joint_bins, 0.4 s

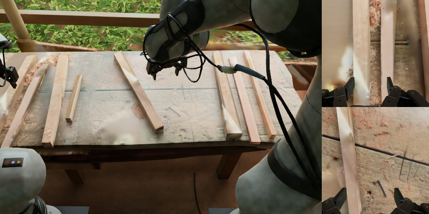R joints 16 11 9 -129 -3 149 9, 525 -61 168, 15 6 -99, 31 -95 -2, 89. L joints 10 21 18 -123 -13 146 35, 516 582 112, 7 2 -100, 3 -100 -1, 64. Camera -180 -37 797, 66 -1 -75, 1 -100 2

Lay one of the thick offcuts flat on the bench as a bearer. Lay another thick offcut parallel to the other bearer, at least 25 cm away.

137 165 128 170 123 112 129 254 135 156 126 158 128 118 129 182
